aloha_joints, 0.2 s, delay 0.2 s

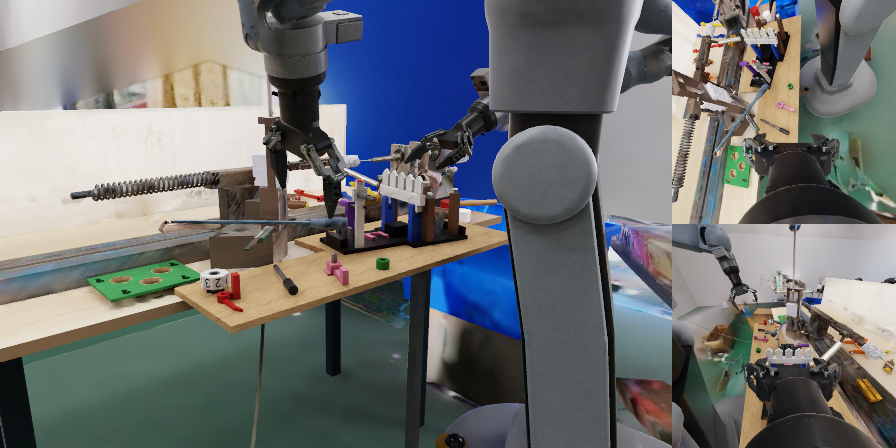R joints -109 58 37 131 8 -11 -39, 254 -95 161, 49 71 -50, 82 -57 0, 103. L joints 114 -16 -66 -122 5 -4 64, 286 313 157, 14 -33 -93, -91 34 -25, 103. Camera -71 926 307, 44 -86 -25, -89 -45 0
[1.982, -0.282, -1.147, -2.128, 0.081, -0.075, 1.119, 1.00, -1.907, 1.009, 0.648, 2.278, 0.133, -0.187, -0.681, 1.00]

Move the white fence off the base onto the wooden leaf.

[2.037, 0.181, -0.979, -2.195, 0.077, 0.120, 0.914, 1.00, -1.907, 1.009, 0.648, 2.278, 0.133, -0.187, -0.681, 1.00]
